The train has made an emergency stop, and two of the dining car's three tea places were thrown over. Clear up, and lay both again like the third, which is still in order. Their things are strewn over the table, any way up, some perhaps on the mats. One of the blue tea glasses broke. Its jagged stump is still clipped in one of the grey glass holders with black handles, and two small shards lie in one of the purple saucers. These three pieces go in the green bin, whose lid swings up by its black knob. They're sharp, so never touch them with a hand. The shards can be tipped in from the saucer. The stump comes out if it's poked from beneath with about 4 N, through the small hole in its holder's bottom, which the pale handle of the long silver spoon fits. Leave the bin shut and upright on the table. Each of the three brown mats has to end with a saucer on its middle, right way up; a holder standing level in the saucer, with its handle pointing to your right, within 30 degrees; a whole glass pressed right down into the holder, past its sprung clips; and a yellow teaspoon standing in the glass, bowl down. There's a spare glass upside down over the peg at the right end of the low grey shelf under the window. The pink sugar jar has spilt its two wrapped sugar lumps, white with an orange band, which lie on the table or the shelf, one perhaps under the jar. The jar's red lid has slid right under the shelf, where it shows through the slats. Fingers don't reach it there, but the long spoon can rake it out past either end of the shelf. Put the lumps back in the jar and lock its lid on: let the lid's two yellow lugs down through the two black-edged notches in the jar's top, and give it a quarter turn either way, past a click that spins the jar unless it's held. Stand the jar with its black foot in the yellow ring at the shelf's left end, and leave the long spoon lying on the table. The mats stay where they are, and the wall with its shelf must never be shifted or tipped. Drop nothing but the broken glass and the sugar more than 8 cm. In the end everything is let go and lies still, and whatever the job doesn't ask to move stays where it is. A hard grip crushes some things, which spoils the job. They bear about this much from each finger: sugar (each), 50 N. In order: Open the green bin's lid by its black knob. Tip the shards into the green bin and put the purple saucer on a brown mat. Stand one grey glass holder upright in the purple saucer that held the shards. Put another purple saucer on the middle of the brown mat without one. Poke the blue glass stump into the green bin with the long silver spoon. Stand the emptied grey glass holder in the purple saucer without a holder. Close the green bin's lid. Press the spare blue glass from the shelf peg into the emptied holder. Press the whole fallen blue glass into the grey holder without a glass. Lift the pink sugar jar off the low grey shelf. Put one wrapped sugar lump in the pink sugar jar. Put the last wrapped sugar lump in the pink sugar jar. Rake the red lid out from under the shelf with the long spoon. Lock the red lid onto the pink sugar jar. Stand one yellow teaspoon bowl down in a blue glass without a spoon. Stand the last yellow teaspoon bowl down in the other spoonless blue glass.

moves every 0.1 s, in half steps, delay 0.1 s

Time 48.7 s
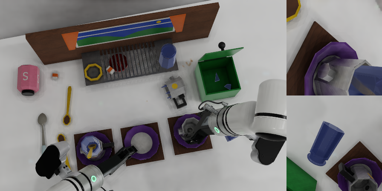C573 R530714293477596514444499417057e599622270 L493729281555570546552428546013e419642208

hold
hold
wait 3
R508494491502492502500 L491488492
R515488485503484507500 L483476485
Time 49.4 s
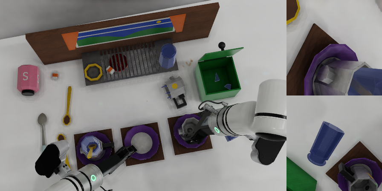C573 R530713293476596514445499416057e600622269 L492729281555570546553429546013e418641208

R529482473502476511500 L470464476500498500507
R537478464504470513500 L463460469498498500507
R542476463504472513500 L468438476483482493505
R542476463504472513500 L474418485468468486500
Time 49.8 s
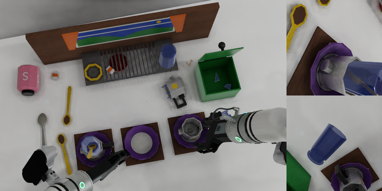C573 R534709287466593511464498407057e611618264 L487721277554570546550429550020e413636203

R531480473502478509500 L488410498462462487500
R524486480501484506500 L491414506453456489500
R510494490501492504500 L492420519454454494500
R507500497 L488428522452450497500
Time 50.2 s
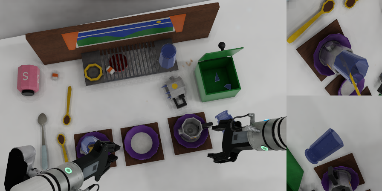C573 R540705282459591507479498402057e620612258 L483703278548579539519447583020e411633205

L477444524453446501500
L471456527455442504500
L454476526458438506500
L450484525464436509500
